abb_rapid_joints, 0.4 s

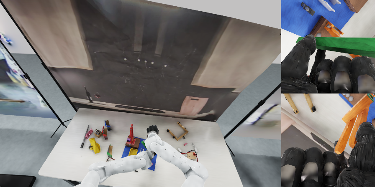R joints -41 -54 33 -116 -72 29 75, 479 -120 254, 3 9 -100, -98 19 -2, 41, tips -11 -113 187, -13 -171 185, -4 -125 121, 9 -127 110, 20 -126 101. L joints 53 -82 -18 -102 85 11 -63, 379 -119 149, -4 -4 -100, 92 -40 -2, 13, tips 7 127 182, 1 160 181, 1 125 124, 13 124 111, 23 124 101. Camera -57 -39 1274, 71 3 -71, 5 -100 1
T_ROB_R: MoveAbsJ [-40.9,-53.6,32.7,-115.9,-72.0,29.1,75.3], vmax, fine, tool0;
T_ROB_R: g_MoveTo 40.9;
T_ROB_R: Set_thumb [-10.7,-112.6,186.6];
T_ROB_R: Set_index [-13.1,-171.0,185.1];
T_ROB_R: Set_middle [-3.8,-124.9,120.6];
T_ROB_R: Set_ring [8.8,-127.4,110.5];
T_ROB_R: Set_little [19.9,-125.6,100.5];
T_ROB_L: MoveAbsJ [52.6,-81.8,-18.0,-101.8,84.9,11.1,-63.3], vmax, fine, tool0;
T_ROB_L: g_MoveTo 12.8;
T_ROB_L: Set_thumb [7.4,127.5,182.2];
T_ROB_L: Set_index [0.7,160.0,180.7];
T_ROB_L: Set_middle [1.1,124.5,124.0];
T_ROB_L: Set_ring [12.8,124.4,111.1];
T_ROB_L: Set_little [23.3,123.7,101.1];

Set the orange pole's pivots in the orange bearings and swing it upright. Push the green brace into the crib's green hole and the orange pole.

T_ROB_R: g_MoveTo 0.0;
T_ROB_R: Set_thumb [-11.2,-112.6,186.7];
T_ROB_R: Set_index [-13.2,-171.1,185.2];
T_ROB_R: Set_little [19.8,-125.6,100.5];
T_ROB_L: MoveAbsJ [51.9,-95.5,-9.4,-84.3,97.5,18.5,-72.9], vmax, fine, tool0;
T_ROB_L: g_MoveTo 0.0;
T_ROB_L: Set_thumb [7.2,127.4,182.3];
T_ROB_L: Set_index [0.5,160.3,180.9];
T_ROB_L: Set_little [23.3,123.7,101.2];
